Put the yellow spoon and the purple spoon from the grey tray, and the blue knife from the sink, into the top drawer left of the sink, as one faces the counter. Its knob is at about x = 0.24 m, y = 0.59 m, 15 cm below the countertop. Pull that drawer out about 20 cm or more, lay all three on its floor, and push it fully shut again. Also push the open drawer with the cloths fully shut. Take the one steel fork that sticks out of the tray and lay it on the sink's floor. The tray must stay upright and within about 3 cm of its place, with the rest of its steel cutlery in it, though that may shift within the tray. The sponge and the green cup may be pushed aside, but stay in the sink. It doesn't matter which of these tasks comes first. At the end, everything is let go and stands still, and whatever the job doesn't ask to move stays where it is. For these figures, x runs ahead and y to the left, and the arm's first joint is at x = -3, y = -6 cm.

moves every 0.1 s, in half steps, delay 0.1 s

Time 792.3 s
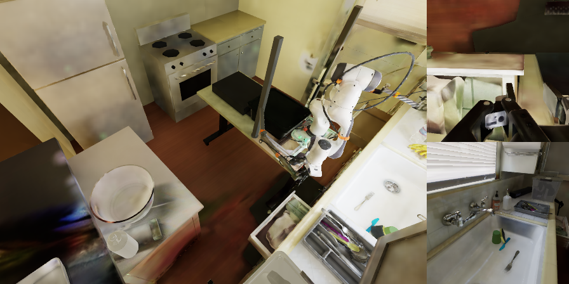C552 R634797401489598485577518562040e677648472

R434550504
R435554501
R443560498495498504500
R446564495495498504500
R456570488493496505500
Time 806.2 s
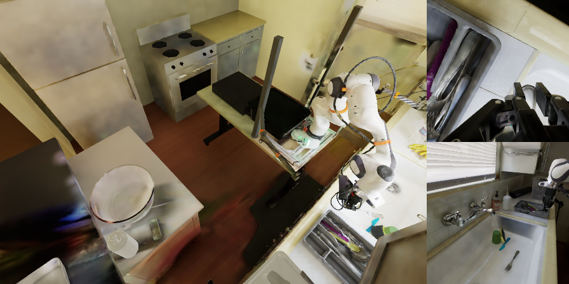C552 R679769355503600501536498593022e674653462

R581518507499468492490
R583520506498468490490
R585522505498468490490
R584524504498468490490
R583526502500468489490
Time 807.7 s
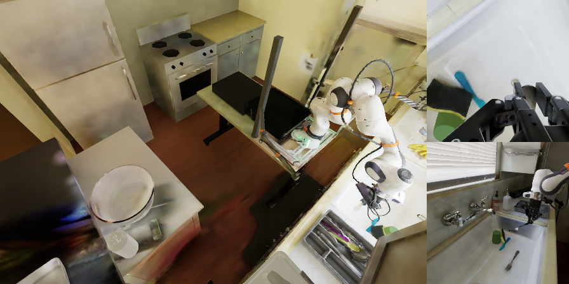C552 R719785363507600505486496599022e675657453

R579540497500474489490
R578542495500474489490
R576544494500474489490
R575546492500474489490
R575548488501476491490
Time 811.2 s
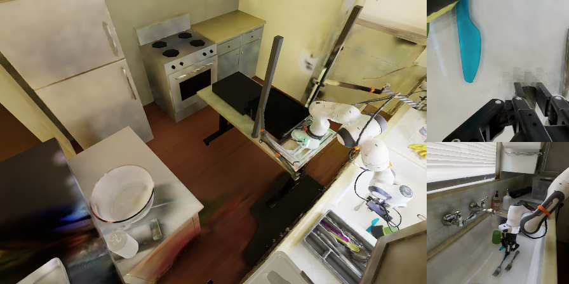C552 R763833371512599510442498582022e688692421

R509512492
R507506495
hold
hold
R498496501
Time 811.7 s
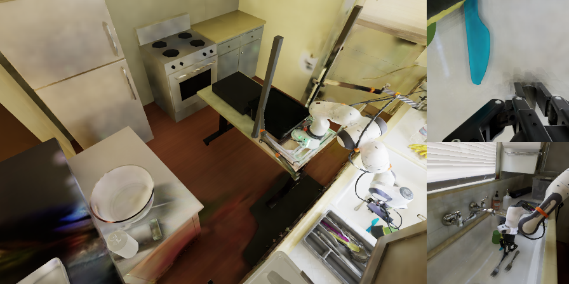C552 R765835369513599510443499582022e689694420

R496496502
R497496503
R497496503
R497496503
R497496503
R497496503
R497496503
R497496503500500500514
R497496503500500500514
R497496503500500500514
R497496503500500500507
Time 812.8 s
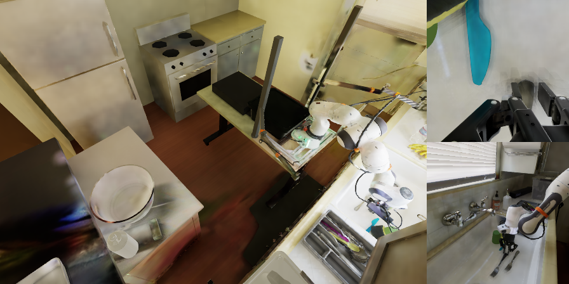C552 R765835369513599510443499582036e689694420

R497498503
R498498505
R497500503
hold
hold
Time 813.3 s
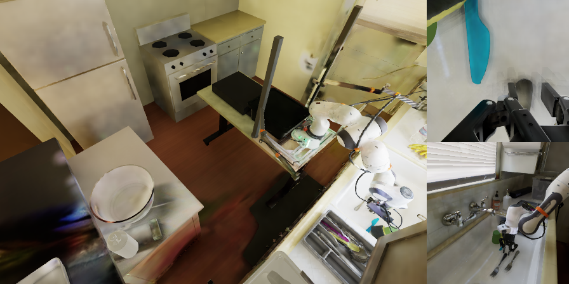C552 R764834369512599510442499582036e689693420

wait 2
R500472500
R500442500499498503500
R486418488496498506500
R468406481496498510500
R450426475495498515500
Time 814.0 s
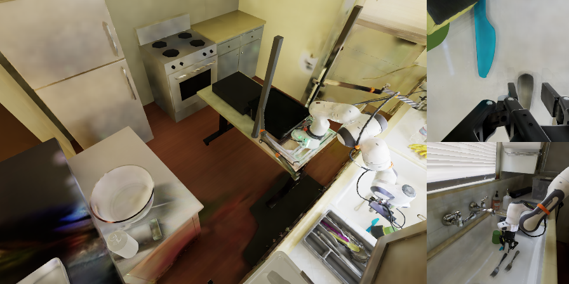C552 R764828367513599507442502582036e688690422

R441450473496498517500
R438472472497498519500
R438488467497498519500
R440494460495496519500
R440496451493496518500
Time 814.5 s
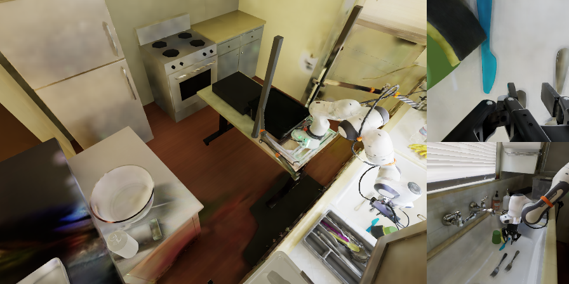C552 R753819360504600501442501582036e687682426

R445496443493494518500
R449494437493496518500
R466496451496496517500
R475498450495496515500
R482498451497494514500
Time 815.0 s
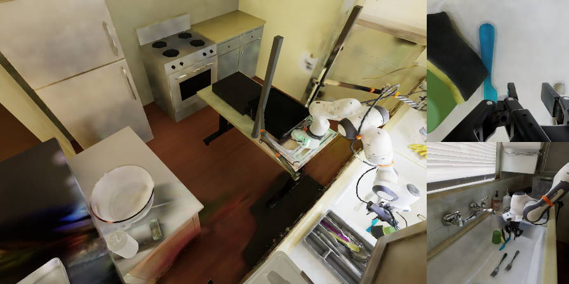C552 R745818353498600496442502582036e687681427

R483500451497496514500
R487502460498496512500
R494504461500496511500
R498506464501496508500
R500508465501496508500
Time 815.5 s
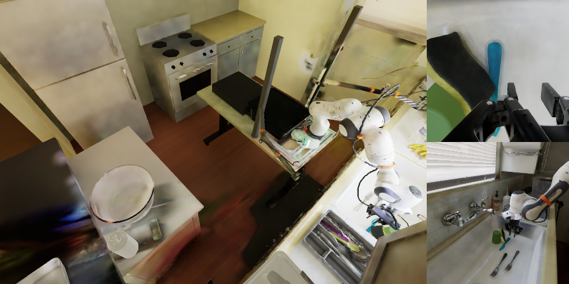C552 R742816347494600493442502582036e688682426

R502512464503496507500
R505514465503494507500
R505516465503494507500
R506518467502496506500
R504518474502496506500
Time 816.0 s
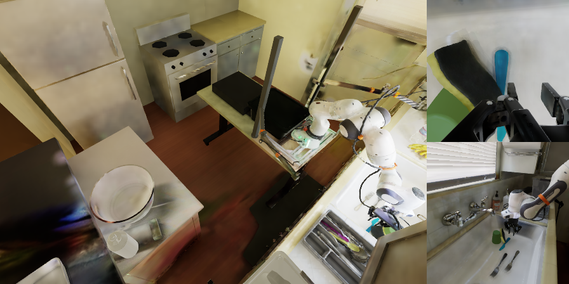C552 R742816343492599492442502581036e689683426

R504518479504496505500
R504516483504496505500
R504514483504496505500
R505514485504496505500
R505514485504496505500
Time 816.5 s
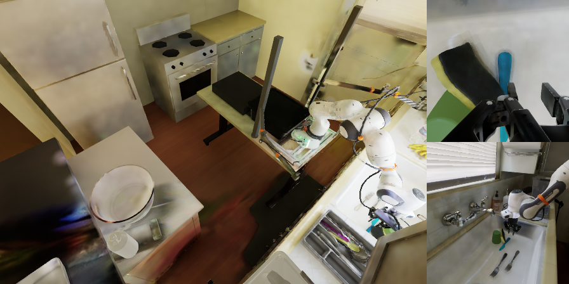C552 R741816343492599492442502581036e689684425

R505512487503496503500
R505508487
R502504490
R500498494
R499496498
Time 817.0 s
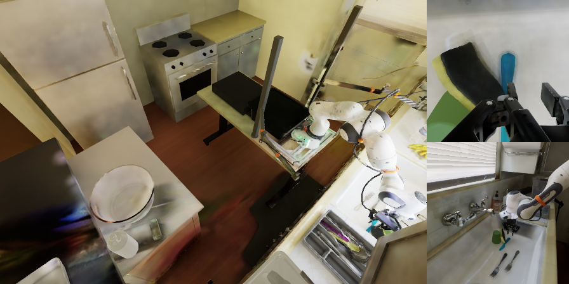C552 R742818341490599493440500580036e690686424

R498496501
R500496504
R500496504
R500496504
R500496504
R500496504
R500496504
R500496504
R500496504
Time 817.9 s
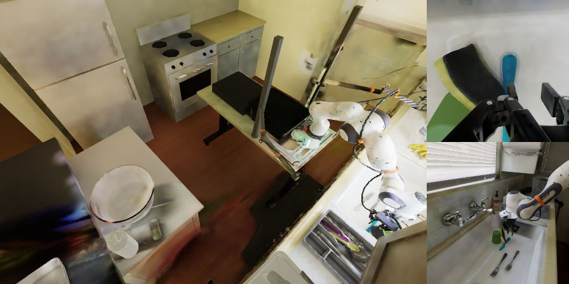C552 R742818340491599493440500580036e690687423

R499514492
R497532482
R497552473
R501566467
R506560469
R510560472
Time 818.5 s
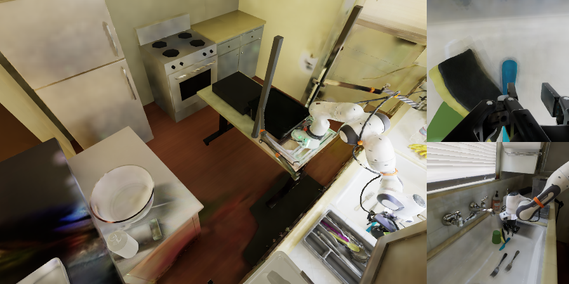C552 R741824339490599495441498581036e691690422

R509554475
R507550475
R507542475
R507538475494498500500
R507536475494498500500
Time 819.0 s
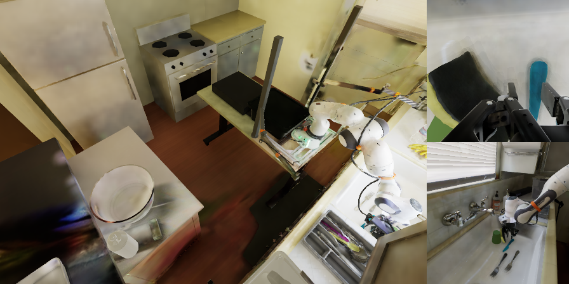C552 R741830338490599496441497581036e692696419

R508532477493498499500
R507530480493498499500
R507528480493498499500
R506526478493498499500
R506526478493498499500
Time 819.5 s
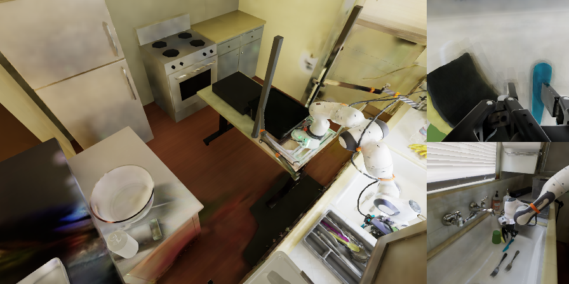C552 R741832338489599497441496581036e693697419

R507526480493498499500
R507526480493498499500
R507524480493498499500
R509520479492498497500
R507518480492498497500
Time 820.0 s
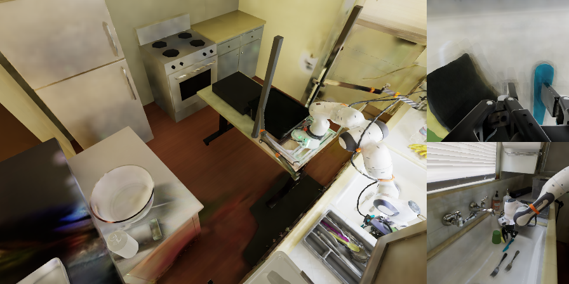C552 R741833338489599497441496581036e693699418

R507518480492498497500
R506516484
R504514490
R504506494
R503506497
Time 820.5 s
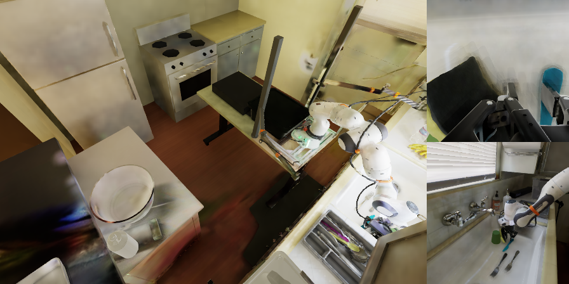C552 R741835336490599494439499579036e693700418

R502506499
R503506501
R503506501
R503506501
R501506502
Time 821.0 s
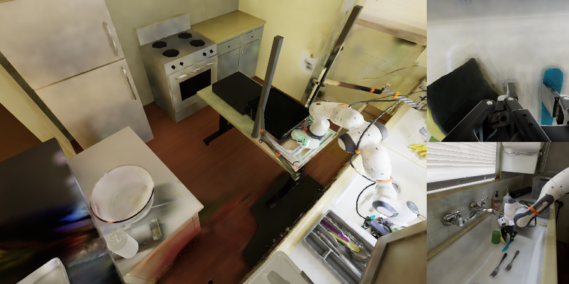C552 R742835335490599493440500580036e693701418

R501506502
R501506502
R501506502
R501506502
R498480505
R495456509
R480454526501506502500
R468454537499508503500
R465458545502508504500
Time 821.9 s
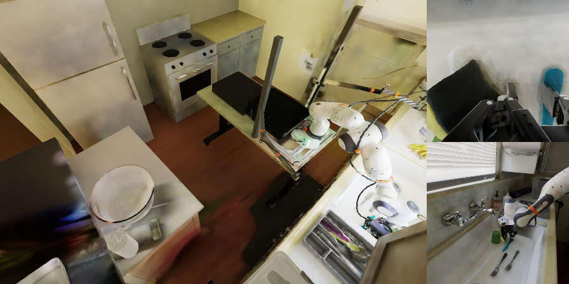C552 R742834335490599492441501581036e693700418

R464474543502506504500
R466486538
R471494534
R476494530
R482492525
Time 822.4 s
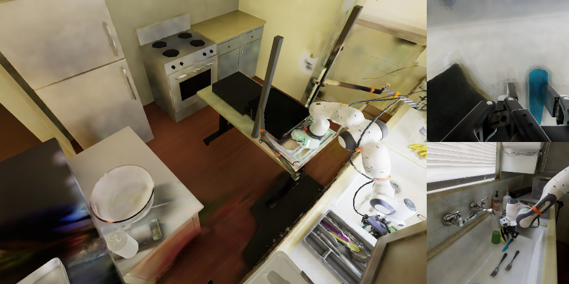C552 R739835338489599493444500583036e692698419

R485494521
R485496521
R485500521
R485502521
R485504521
R485508521
R485510521
R485510521
R485510521
R485510521
R485510521
R485510521
R485510521
R485510521
R485510521
R485510521
R485510521
R485510521
R485510521
R485510521
R485496521
R485484521
R485470521
R485458521
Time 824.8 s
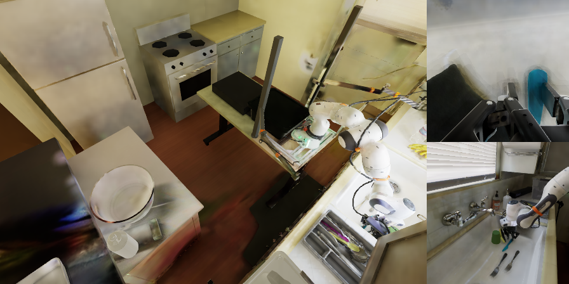C552 R739835338489599492444501583036e692697419

R483458522
R483460522
R484464524
R485468526
R485470526
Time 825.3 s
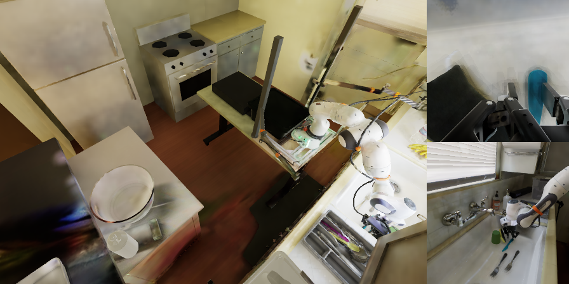C552 R738833338489599491444501583036e692696419

R485470526
R487472525
R493480525
R498490520
R502498514
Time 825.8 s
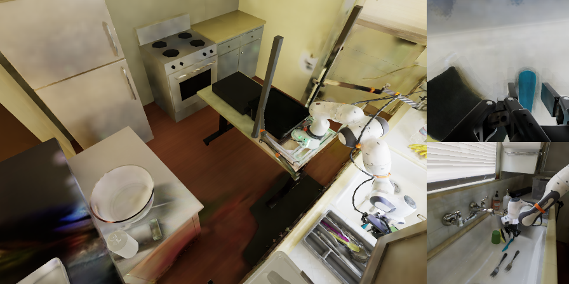C552 R736830340489599492445501583036e691693421

R502504506
R500504500
R498504496
R498504494
R500504494
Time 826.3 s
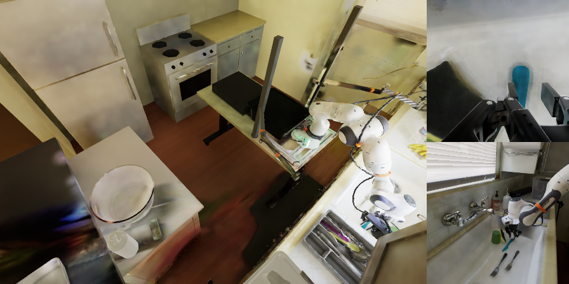C552 R736829342489599493444499583036e691691421

R501504493
R501502493
R503502492
R503502492
R504504494
R503504497
